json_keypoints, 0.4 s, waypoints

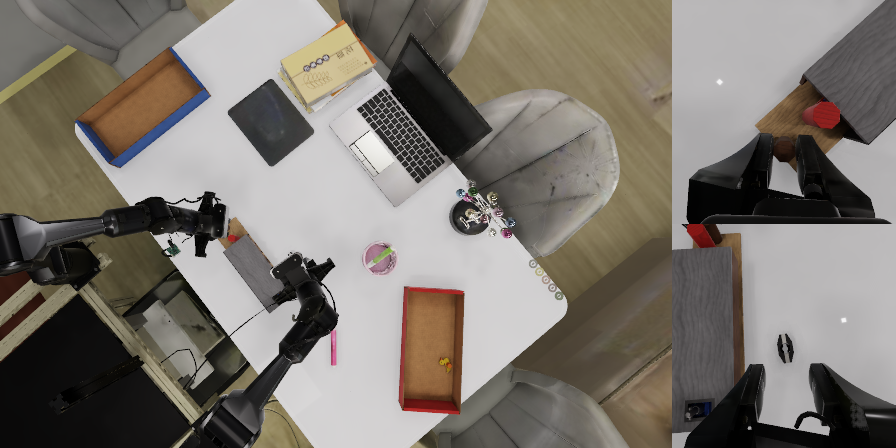R 445 -102 70, 5 50 -87, 100 -9 0, 37. L 359 108 34, 29 -29 -91, -73 -68 -2, 18. Camera 533 -142 1063, 6 7 -100, 77 -64 0
{"right": {"points": [438.8, -162.2, 174.0, 416.3, -99.8, 70.1, 472.8, -105.1, 70.2]}, "left": {"points": [325.1, 142.7, 143.2, 345.6, 95.4, 33.3, 373.3, 121.2, 33.9]}}

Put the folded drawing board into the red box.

{"right": {"points": [439.3, -162.8, 173.5, 417.4, -99.8, 69.9, 473.4, -105.3, 70.0]}, "left": {"points": [315.6, 143.1, 142.2, 340.0, 99.4, 32.5, 357.5, 115.1, 32.6]}}
